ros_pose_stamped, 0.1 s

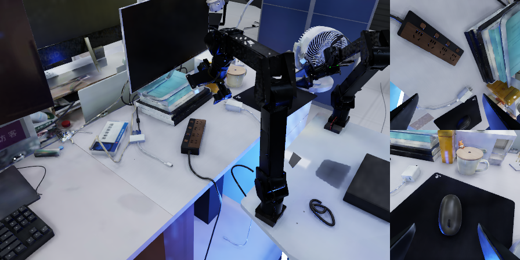R 240 -359 101, 82 31 -48, 35 -94 -1, 87. L 360 119 203, 36 -14 -92, 83 -40 39, 87. Camera -193 900 742, 50 -63 -59, -78 -63 1
right_pose: {position: {x: 0.2400, y: -0.3595, z: 0.1009}, orientation: {x: -0.847, y: -0.152, z: -0.501, w: 0.096}}
right_gripper: {position: 0.0873}
left_pose: {position: {x: 0.3595, y: 0.1186, z: 0.2026}, orientation: {x: 0.829, y: 0.524, z: 0.118, w: 0.159}}
left_gripper: {position: 0.0868}

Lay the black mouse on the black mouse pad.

right_pose: {position: {x: 0.2409, y: -0.3589, z: 0.1041}, orientation: {x: -0.844, y: -0.155, z: -0.504, w: 0.099}}
right_gripper: {position: 0.0878}
left_pose: {position: {x: 0.3595, y: 0.1188, z: 0.2024}, orientation: {x: 0.829, y: 0.524, z: 0.118, w: 0.158}}
left_gripper: {position: 0.0878}
